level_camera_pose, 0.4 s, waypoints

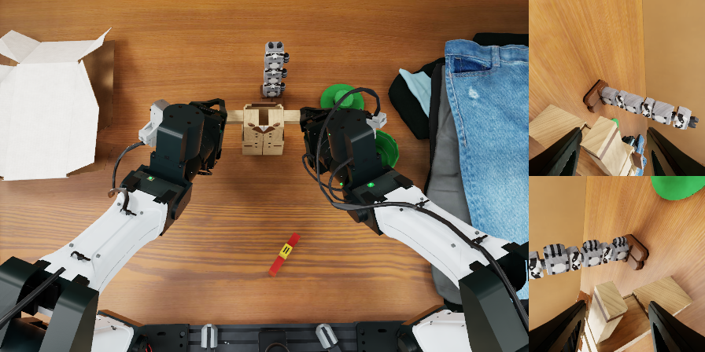R 98 742 357, -33 56 76, 24 83 -50, 49. L -67 729 363, 29 53 80, 17 -85 50, 50. Camera 866, 2 95 32, 100 -2 0
R525685339467556576524583450049 L483682341529553580517415550050

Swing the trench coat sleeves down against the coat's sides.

R525691339469556577522583448049 L484691338527555579518416552050
